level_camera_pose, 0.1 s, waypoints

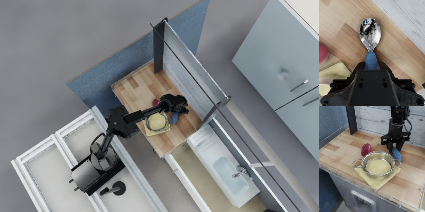R 75 1087 273, -1 100 -3, 97 0 -24, 21. Camera 1110, 0 96 27, 100 0 0
R519772318499600497597500476021

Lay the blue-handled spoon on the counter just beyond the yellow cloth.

R518773319499600498597501477000
